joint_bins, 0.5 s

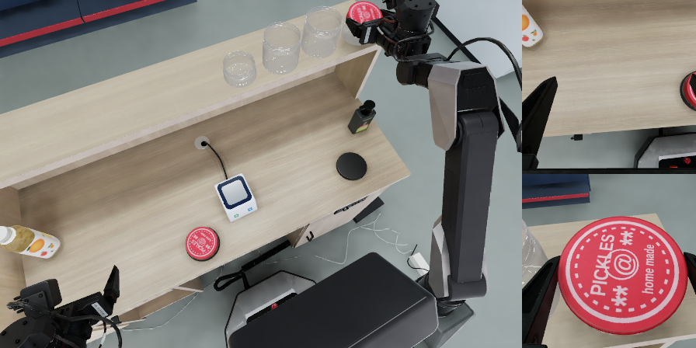R joints -22 125 -100 -27 13 1, 616 -539 348, 96 -17 -21, -17 -99 0, 92. L joints 0 79 -21 -37 -5 5, 345 314 260, 81 -11 -58, -13 -99 1, 106. Camera 152 27 846, 36 -20 -91, -48 -88 0

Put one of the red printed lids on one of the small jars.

129 137 122 124 127 128 125 128 128 128 128 128 128 255
